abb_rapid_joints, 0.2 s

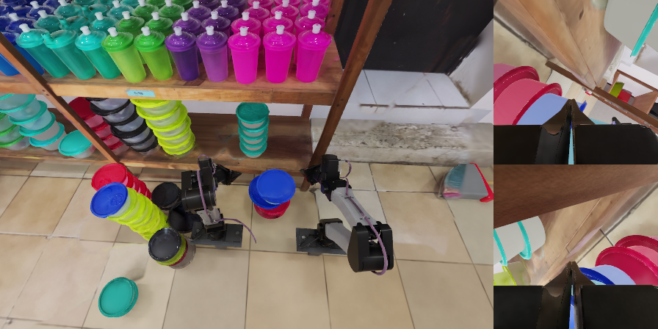R joints 8 55 26 -10 -6 72, 280 -141 299, 74 20 -64, -54 -38 -75, 0. L joints 15 85 18 21 42 -64, 286 163 232, 67 -52 -53, 51 -20 84, 0. Camera -256 54 1171, 53 6 -84, 7 -100 -3
T_ROB_R: MoveAbsJ [7.8,55.4,25.8,-10.3,-5.8,72.3], vmax, fine, tool0;
T_ROB_R: g_MoveTo 0.0;
T_ROB_L: MoveAbsJ [14.7,85.0,17.7,21.3,42.1,-63.9], vmax, fine, tool0;
T_ROB_L: g_MoveTo 0.0;

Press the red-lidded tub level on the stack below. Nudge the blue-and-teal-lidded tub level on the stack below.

T_ROB_R: MoveAbsJ [-2.0,64.1,20.1,-3.5,-21.7,66.0], vmax, fine, tool0;
T_ROB_L: MoveAbsJ [15.9,87.0,16.5,18.8,46.5,-64.3], vmax, fine, tool0;
